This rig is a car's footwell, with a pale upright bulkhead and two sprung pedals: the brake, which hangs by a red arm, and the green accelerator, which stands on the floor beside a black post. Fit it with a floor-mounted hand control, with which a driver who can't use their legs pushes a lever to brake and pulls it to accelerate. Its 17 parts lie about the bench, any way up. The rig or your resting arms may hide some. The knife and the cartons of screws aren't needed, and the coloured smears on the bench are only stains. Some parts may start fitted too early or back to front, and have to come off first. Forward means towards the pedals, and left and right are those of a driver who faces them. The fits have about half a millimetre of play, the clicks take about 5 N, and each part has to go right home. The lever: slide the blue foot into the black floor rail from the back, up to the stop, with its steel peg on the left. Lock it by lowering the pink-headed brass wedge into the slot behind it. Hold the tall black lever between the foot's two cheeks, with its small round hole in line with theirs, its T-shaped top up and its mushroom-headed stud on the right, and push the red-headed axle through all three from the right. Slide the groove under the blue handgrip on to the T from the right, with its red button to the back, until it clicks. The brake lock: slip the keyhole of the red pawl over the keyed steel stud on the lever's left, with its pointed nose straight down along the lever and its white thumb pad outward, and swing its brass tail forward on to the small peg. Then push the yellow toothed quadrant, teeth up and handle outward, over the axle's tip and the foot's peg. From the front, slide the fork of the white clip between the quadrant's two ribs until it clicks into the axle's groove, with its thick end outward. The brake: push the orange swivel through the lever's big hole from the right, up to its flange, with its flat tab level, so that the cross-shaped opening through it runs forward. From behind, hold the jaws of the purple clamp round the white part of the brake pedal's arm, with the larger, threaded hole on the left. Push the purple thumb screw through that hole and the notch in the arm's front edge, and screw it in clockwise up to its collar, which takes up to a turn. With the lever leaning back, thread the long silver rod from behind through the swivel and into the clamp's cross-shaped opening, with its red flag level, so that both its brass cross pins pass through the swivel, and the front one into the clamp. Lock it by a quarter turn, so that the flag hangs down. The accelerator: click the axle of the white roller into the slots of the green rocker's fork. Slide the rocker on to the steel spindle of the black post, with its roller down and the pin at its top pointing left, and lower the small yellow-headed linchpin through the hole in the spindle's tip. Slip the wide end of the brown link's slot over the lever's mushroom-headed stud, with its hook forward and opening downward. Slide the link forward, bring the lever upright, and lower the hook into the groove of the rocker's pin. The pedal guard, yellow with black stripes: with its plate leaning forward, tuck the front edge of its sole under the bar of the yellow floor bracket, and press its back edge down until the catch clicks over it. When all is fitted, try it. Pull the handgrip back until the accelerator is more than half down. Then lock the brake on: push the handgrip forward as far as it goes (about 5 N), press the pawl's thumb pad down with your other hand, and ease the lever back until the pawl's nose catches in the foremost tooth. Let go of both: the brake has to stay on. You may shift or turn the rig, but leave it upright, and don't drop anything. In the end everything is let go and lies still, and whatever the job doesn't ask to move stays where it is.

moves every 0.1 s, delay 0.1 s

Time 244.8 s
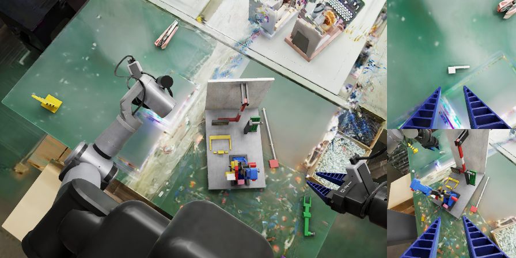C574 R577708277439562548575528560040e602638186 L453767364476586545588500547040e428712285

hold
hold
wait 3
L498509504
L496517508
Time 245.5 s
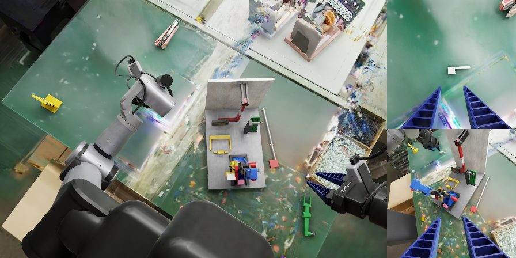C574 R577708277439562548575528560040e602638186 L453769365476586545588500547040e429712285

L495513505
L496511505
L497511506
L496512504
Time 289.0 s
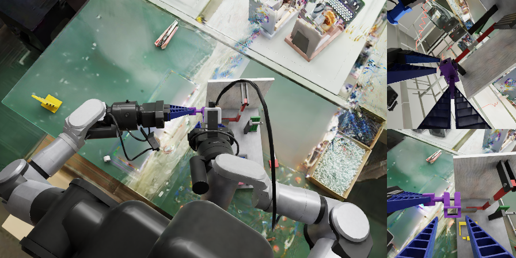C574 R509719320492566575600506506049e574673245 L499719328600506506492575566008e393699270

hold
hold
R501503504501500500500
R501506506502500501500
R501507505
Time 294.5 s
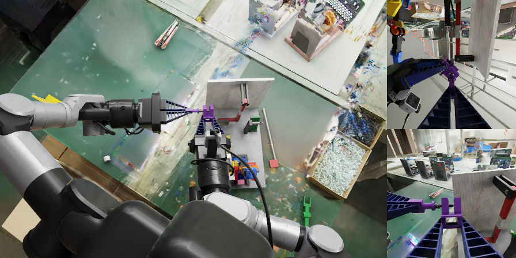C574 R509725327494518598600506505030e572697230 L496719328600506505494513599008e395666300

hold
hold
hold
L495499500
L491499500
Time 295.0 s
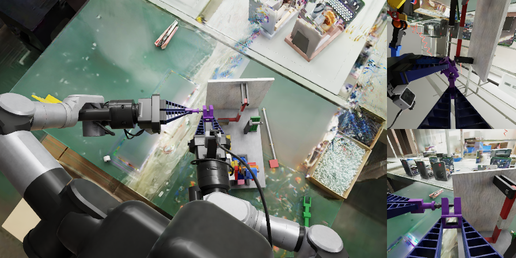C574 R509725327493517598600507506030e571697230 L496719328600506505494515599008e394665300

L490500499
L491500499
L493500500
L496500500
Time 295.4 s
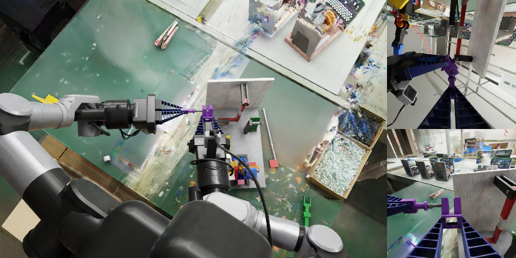C574 R509725327493517598600507506030e571697230 L492718328600505505494515599008e394664300

L496501500
L495501499
L494501499
L494501499
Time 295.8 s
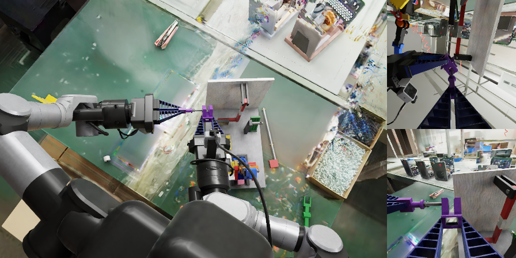C574 R509725327493517598600507506030e571697230 L491718328600505505494515599008e393663299

L495501499
L497501499
hold
hold
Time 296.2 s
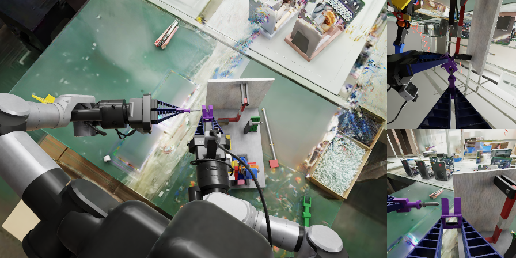C574 R509725327493517598600507506030e571696230 L490718328600506505494515599008e393663299

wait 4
R506498499496502498490
R511496498492505495490
R517491497487507493490 L504504502505500500493
R520492494482508493490 L507507503511501500493
R524495495479507494490 L513512505518501500493
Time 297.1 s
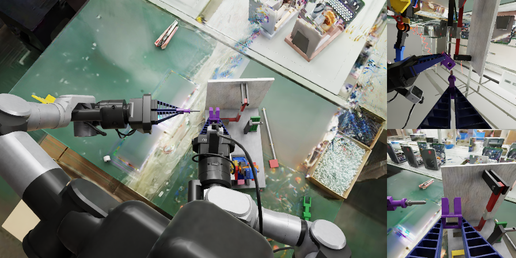C574 R517726324506539592600497494030e572692235 L490720328600506505495508600008e394666299

R525500495477505495490 L516514508523501500493
R529508495477503497490 L518516509525501500493
R531516495476501499490e509487502 L519517510526501500493
R531524496477498502490e512492495 L519518509526501500493
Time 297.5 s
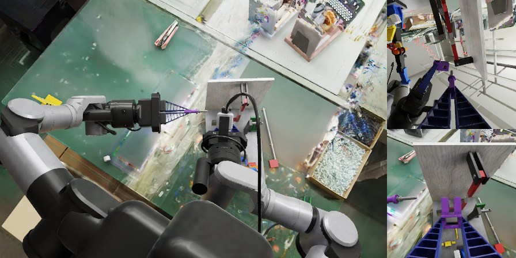C574 R528731320511569571599490494030e574684239 L497728330600504504497471596008e399676300

R530528497479497506490 L519517510527501500493
R524525499485497505490 L518517510527501500493
R518519503491498504490 L518516510527501500493
R509513504495498503490 L518516510525500500493
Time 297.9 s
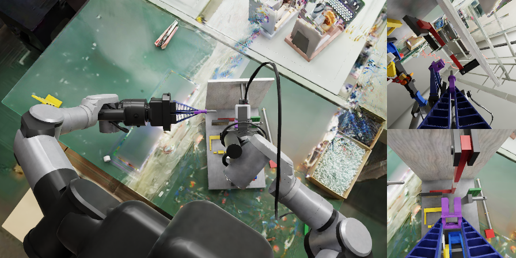C574 R536741319501585553600497502030e578682237 L505736333600502503499436577008e407686301

R507507506497500502490 L518515510524500499493
R503504508 L518512508519501500493
R502503511499499501490 L518509507515500500493
R500502511 L518504505510500500493
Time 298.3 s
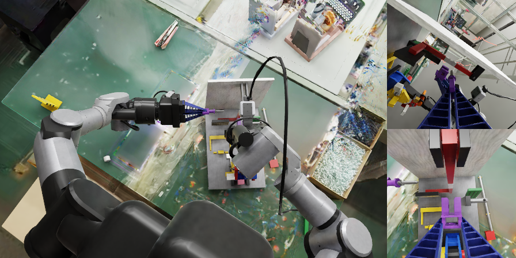C574 R538744322499586550600500503030e577682238 L512741336600500503499416555008e416693301

R501500512 L519502503505500500493
R500500507 L516499503
R500499503 L514499501
L508499501
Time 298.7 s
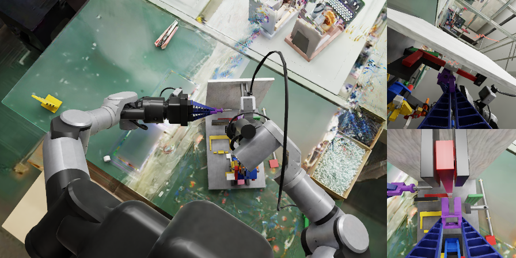C574 R539744325499587550600500503030e576681240 L517742337600501503499414552008e420695301

L504499501
L502499501
L503499500
L502499499
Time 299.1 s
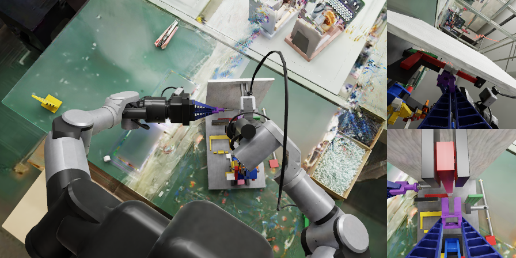C574 R539744325499586550600500503030e576681240 L518742337600500503499414551008e421696301

L502498500
L502498500
L502499500
L502499500
L502499500
L502499500
L502498500
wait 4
R499500501
R499499502
R499499503
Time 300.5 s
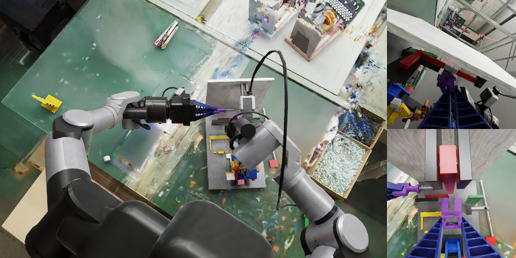C574 R538744325499586550600500503030e575681240 L519742337600500503499414551008e421696301

R500500503
R500501503
R500500503
R500500503
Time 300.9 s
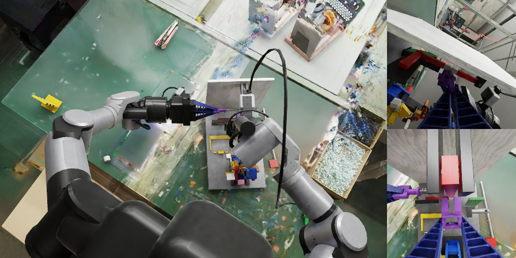C574 R538744327499586550600500503030e575681241 L519742337600500503499414551008e421696301

R500500503
R500500503
R500500503
R500500502
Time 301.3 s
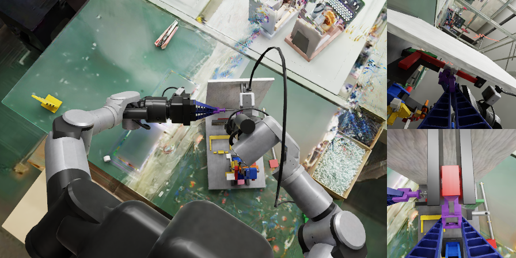C574 R538744328499586550600500503030e574681241 L519742337600500503499414551008e421696301

hold
hold
hold
R500500504
R500500507
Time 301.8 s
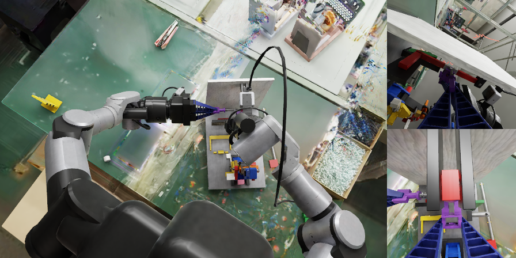C574 R538744329499586550600500503030e573680242 L519742337600500503499414551008e421696301

R500500508
R500500505
R500500504
R500500505500499501490
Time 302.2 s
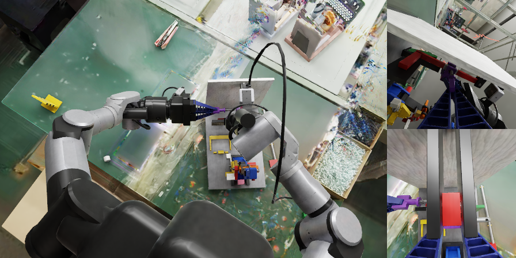C574 R538744331499586550600500503030e572680243 L519742337600500503499414551008e421696301

R500500504
R500500504
R500500504
R500500502
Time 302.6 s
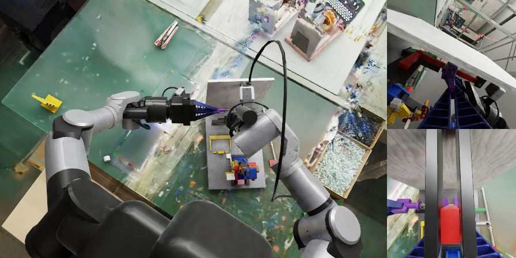C574 R538744333497586550600501504030e571680244 L519742337600500503499414551008e421696301

hold
hold
hold
R500499501
R500498501
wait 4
L501500500501500499493
L502500501
L503501500
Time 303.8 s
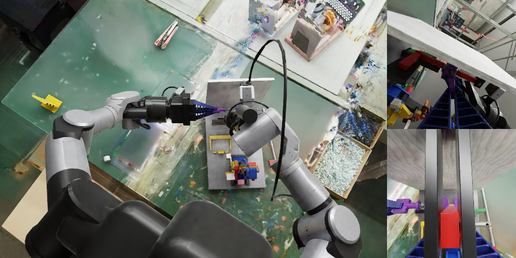C574 R538744333497587550600501504030e571679244 L519742337600500503498414550008e422696301

L504500499
L505500498
L505500499
L505501499
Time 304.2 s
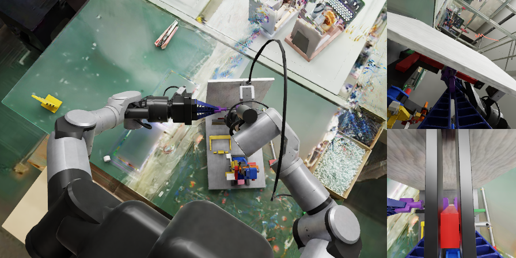C574 R538744333497586550600501504030e571679244 L520741337600499503498414550008e423696301

L504501499
L503501499
L502501499
L502501499
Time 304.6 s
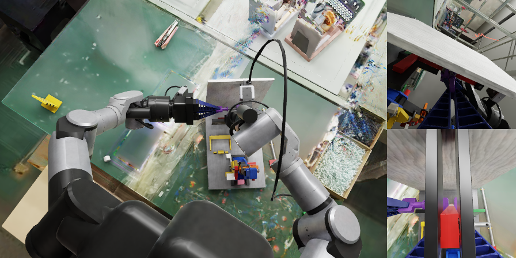C574 R538744333498586550600501504030e571679244 L521742337600499503498414550008e424697302

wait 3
L501500499
L501500499
hold
L501501499
hold
L502501500
L503500500
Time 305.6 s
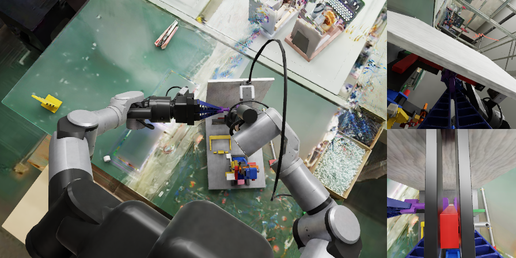C574 R538744333498586550600501504030e571679244 L522742337600499503498414550008e424697302

L503500500
hold
hold
hold
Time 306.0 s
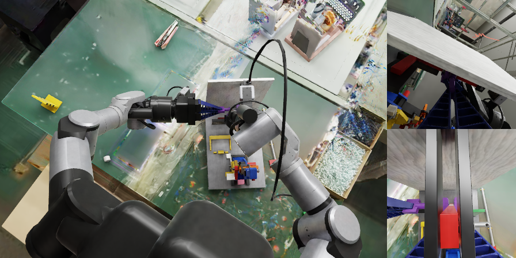C574 R538744333498586550600501504030e571679244 L523742337600499503498414550008e425697302

hold
L502500500
L504500500
L505500500
L503500500
L503500500
L504500500
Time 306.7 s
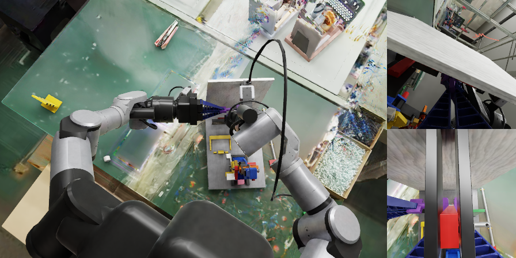C574 R538744333498586550600501504030e571679244 L525742337600499503498414550008e426697302

L503500500
hold
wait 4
R500500500500500500521
R500500500500500500521
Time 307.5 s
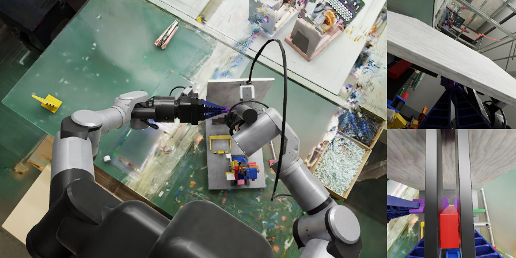C574 R538744333497586550600501504032e571679244 L525742337600499503498414550008e426697302

R501501500500500500517
R502502499
R501501499
R502501499
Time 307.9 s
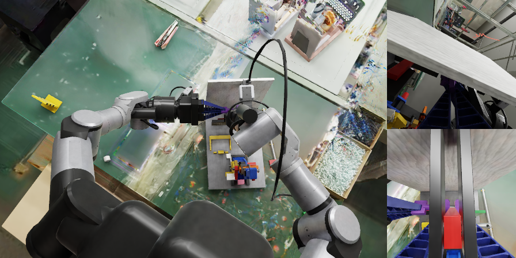C574 R538743333497586551600501504049e571679244 L525742337600499503498414550008e426697302

R502502499
R502498497
R502495495
R502492493
R501490492
R501485490
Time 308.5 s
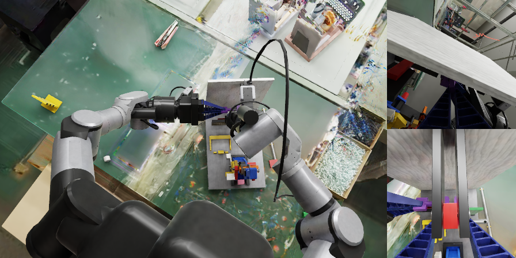C574 R538740331497586551600501504049e573678243 L525742337600499503498414550008e426697302

R501482488
R511485488498503504500
R520489487497506508500
R535488482496511512500
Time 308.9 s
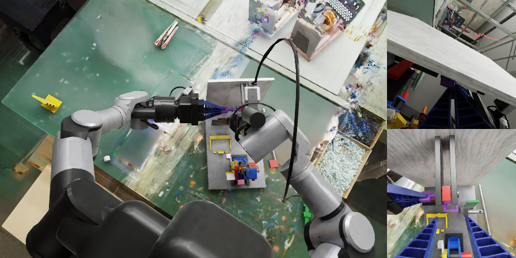C574 R542733326494587549600507500049e579676239 L525742337600499503498414550008e426697302

R541485477495513516500
R548482475495515518500
R548481474494515519500
R549481474494515519500
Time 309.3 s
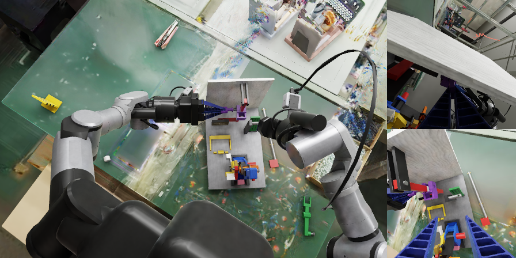C574 R559725316480587546592532479049e590675227 L525742337600499503498414550008e426697302

R550482475494516519500
R550483474494516519500
R550482474494516519500e511498477
R549483474494516519500e508497482
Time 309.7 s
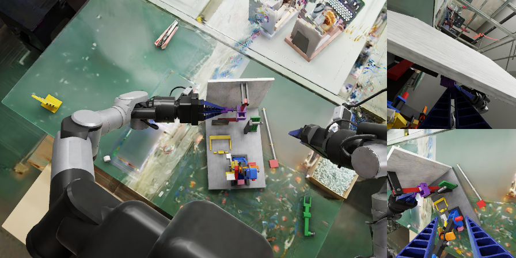C574 R578717305466582545573554458049e597672215 L525742337600499503498414550008e426697302

R547483475494516520500
R540486478495513516500
R533489482496511513500
R524492487496508510500
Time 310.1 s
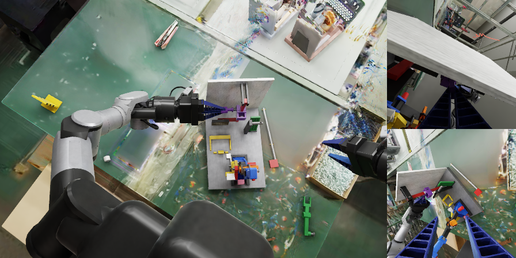C574 R594710296455575548549566443049e599670211 L525742337600499503498414550008e426697302

R520493490497506507500
R513494492498504506500
R511496493498504505500
R506498496499502503500
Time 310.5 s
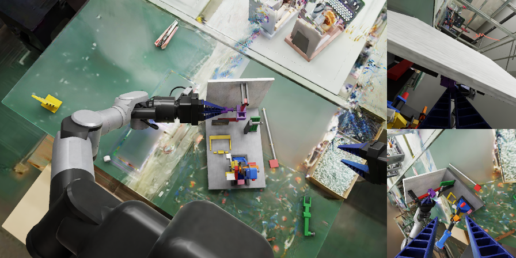C574 R600708293452573549539568437049e600667211 L525742337600499503498414550008e426697302

R502500498e502495497
Re502496497
R501503497
R501501498
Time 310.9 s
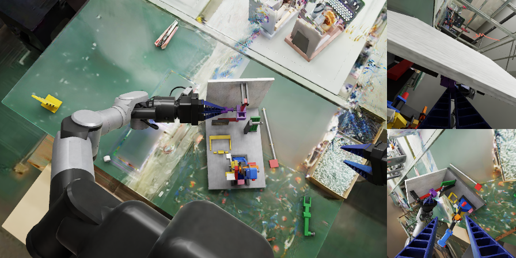C574 R600707293452572549538568438049e600666211 L525742337600499503498414550008e426697302

R501501498
R500502498
R500502498
R500501498
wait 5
L501500500
L503500500
L504500500
L504500500
L504500500
L503500500
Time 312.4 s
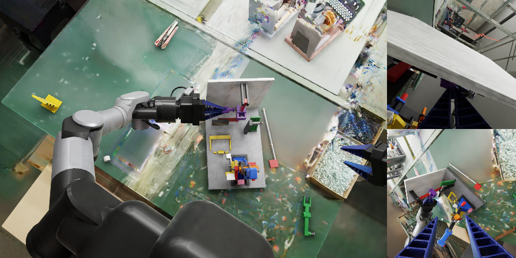C574 R601708292452572549538568437049e600666210 L527742337600499503498414551008e427698302

hold
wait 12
L502500500515500501493
L502499500529500503493
L502499500536500503493
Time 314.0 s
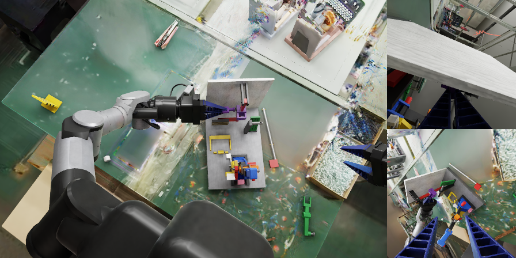C574 R601708292452572549538568437049e600666210 L527742337600500503499405531008e427698302

L503499499539501502493
L503499500540501502493
L503499500540500502493
L503499500541500502493
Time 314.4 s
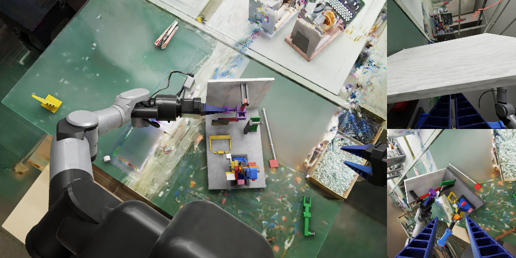C574 R601708292452572549538568437049e600666210 L527742337600501502501405470008e424697301

L502499500541500502493
L502499500541500502493
L502499500541501502493
L502499500540501501493
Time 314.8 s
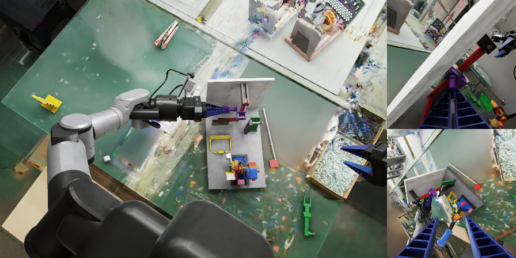C574 R601708292452572549538568437049e600666210 L527742337600501502502441420008e421699299

L502499500540500501493
L502499500540500502493
L502499500540500502493
L502499500540500501493
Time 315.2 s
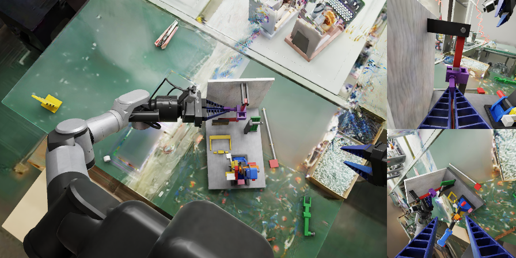C574 R601708292452572549538568437049e600666210 L527742337600501502502498400008e420701296

L502499499541500501493
L502499500541500502493
L502499500540501502493
L502500500541501502493
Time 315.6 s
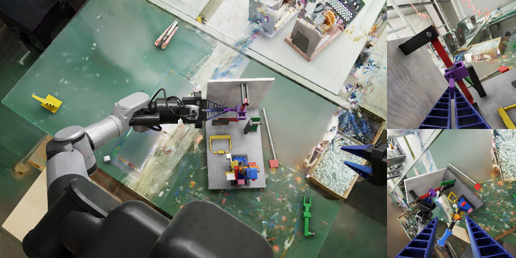C574 R601708292452572549538568437049e600666210 L528742337600502502500557418008e420704292

L502500499541500501493
L502500499540500501493
L502500500540500502493
L502500500541500502493
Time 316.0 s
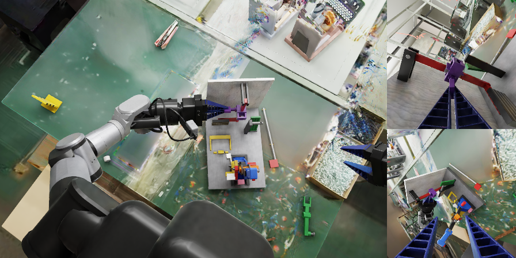C574 R601708292452572549538568437049e600666210 L528742337600502502499594467008e422708288

L501500499541500502493
L501500499536501501493
L501500500532501501493
L501500500525500501493
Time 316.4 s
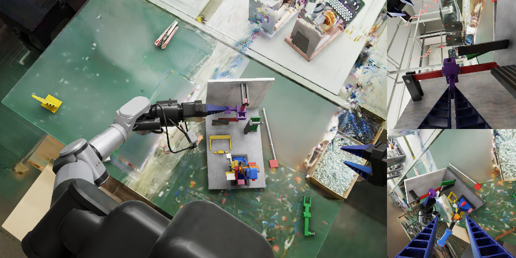C574 R601708292452572549538568437049e600666210 L528742337600501502498597522008e424710285

L501500499519500501493
L501500499510500501493
L501501499503501501493
L501501498
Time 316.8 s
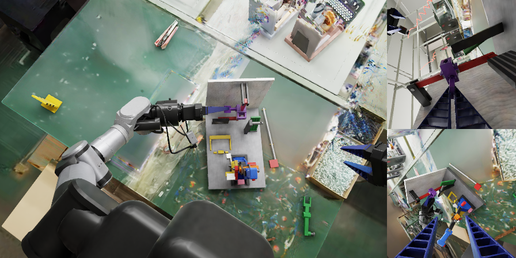C574 R601708292452572549538568437049e600666210 L528742338600501503498593538008e425711285

L501500498
L501500499
L501501499
L501501498
L501500498
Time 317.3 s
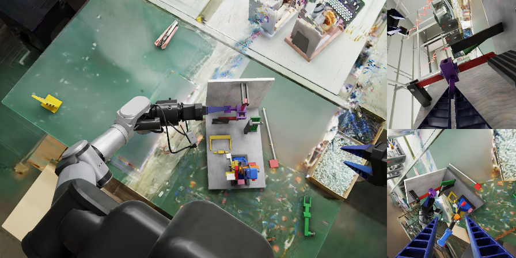C574 R601708292452572549538568437049e600666210 L528742338600501503498592538008e425711285

hold
L501501498
L501501498
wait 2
L501500499
L500500500500500500493
L501500500500500500521
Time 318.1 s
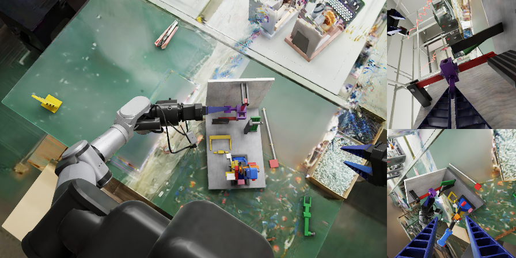C574 R601708292452572549538568437049e600666210 L528742338600501503498592538008e425711285

L501500500500500500521
L500500500500500500515
hold
hold
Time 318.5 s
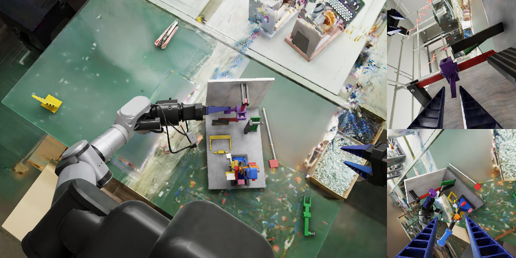C574 R601708292452572549538568437049e600666210 L528741338600501503498592538027e425711285

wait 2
L496500500
L493500500
L488500499e497503493
L486500499e496503492
L482499500
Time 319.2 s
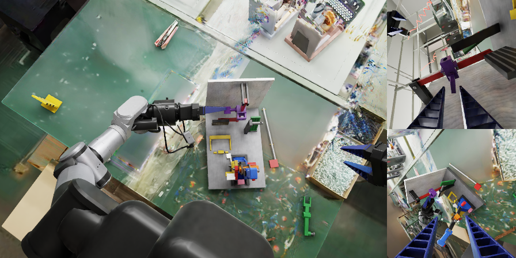C574 R601708292452572549538568437049e600665210 L524741338600501503498592538027e423711284

Re502494497 L479500499
R496508500500496496500e502496497 L477497496503503503500
R493517500500492492500 L479494492507506505500
R484526501501486488500 L474489486513510509500
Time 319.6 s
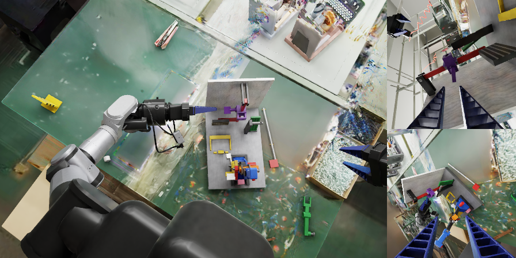C574 R599711292453575547545566440049e600665210 L516740336600505499496590543027e416708283

R480533500501482484500 L466486482517513512500
R477536500501480482500 L462483480518515513500e464475502
R477537501502479482500 L462483479518515513500e466473501
R475538501502479482500 L462483481518514512500
